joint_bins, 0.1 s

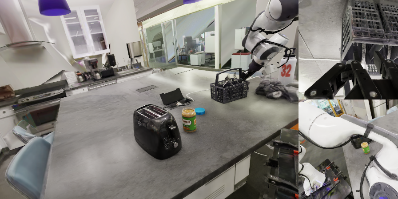R joints -43 44 -22 -92 75 145 -94, 422 -658 130, 56 -22 -80, 39 92 2, 30. Camera 238 582 502, 62 -70 -36, -78 -61 -15

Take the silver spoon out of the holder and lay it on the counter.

130 119 126 119 127 126 130 87
